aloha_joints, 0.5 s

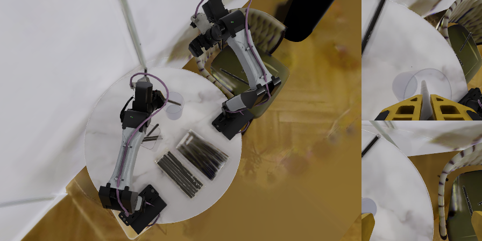R joints -14 78 97 -83 -6 -11, 276 -358 309, 44 1 -90, -2 -100 -2, 94. L joints -54 98 93 -44 7 -38, 253 -76 249, 28 -59 -75, -40 -79 47, 7. Camera -45 82 1112, 18 -17 -97, -70 -71 0
[-0.950, 1.713, 1.621, -0.771, 0.116, -0.665, 0.07, -0.239, 1.360, 1.689, -1.457, -0.113, -0.192, 1.00]

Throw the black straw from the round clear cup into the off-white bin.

[-0.951, 1.713, 1.650, -0.834, 0.126, -0.662, 0.04, -0.239, 1.360, 1.689, -1.457, -0.113, -0.192, 1.00]
